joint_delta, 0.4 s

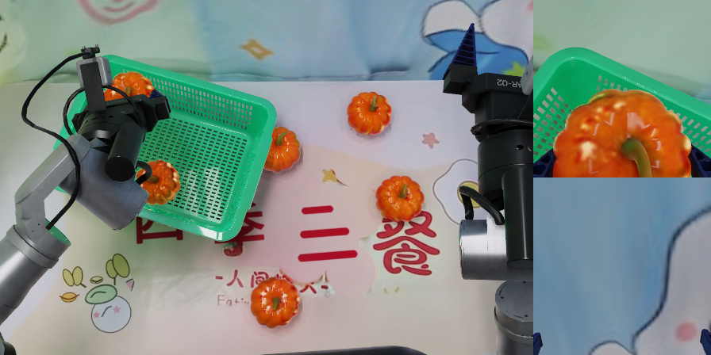R joints -13 -21 -6 -139 5 63 -66, 499 -327 396, 98 -20 -9, -20 -98 1, 103. L joints -41 45 -37 -98 18 63 29, 559 214 156, 75 1 -67, 10 -99 9, 84. Camera 167 10 1023, 26 -2 -97, -7 -100 0

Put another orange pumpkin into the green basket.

L509506524534519468535487
